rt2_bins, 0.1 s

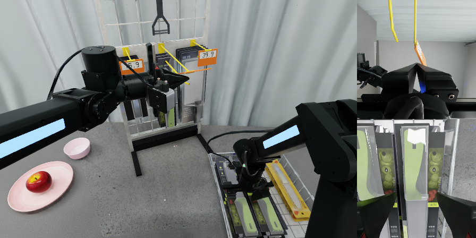R 274 -232 93, -1 0 -100, 0 100 0, 67. L 358 -32 517, 31 -95 -2, 2 -1 100, 0. Camera -57 3 709, 80 -4 -60, -6 -100 -1

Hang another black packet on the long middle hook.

0 128 128 126 128 128 128 55 128 128 128 128 128 128 255
